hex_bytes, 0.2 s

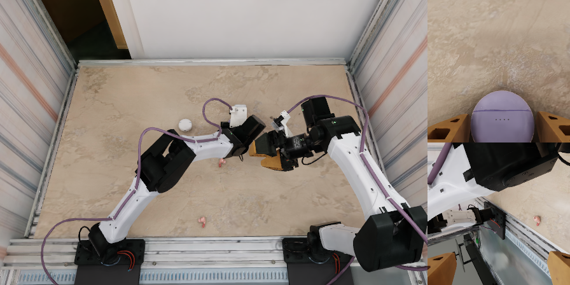R 115 732 367, -86 51 -3, 51 86 0, 70. L 68 944 608, -4 59 81, 100 4 2, 49. Camera 962, -1 87 49, 100 1 0

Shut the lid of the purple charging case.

8008008008008008003DF8438027D37F58147F34F2
